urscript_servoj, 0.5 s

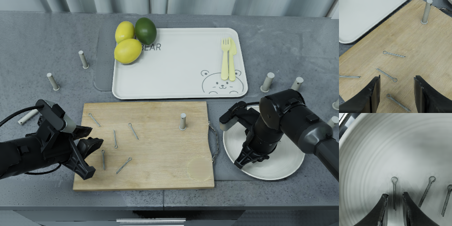R joints 22 98 -71 0 66 -25, 302 -177 18, 1 0 -100, 71 -70 1, 14. L joints 1 63 -47 -46 49 66, 277 181 139, 54 -52 -66, -69 -72 0, 31. Camera 5 11 705, 51 2 -86, 3 -100 -1
servoj([0.3893, 1.7135, -1.2387, 0.0042, 1.1529, -0.4339]) # right
rq_move(220) # right
servoj([0.0209, 1.0916, -0.8211, -0.8045, 0.8604, 1.1573]) # left
rq_move(176) # left

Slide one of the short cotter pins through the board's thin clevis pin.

servoj([0.3913, 1.7078, -1.2465, 0.0030, 1.1595, -0.4370]) # right
rq_move(255) # right
rq_move(177) # left
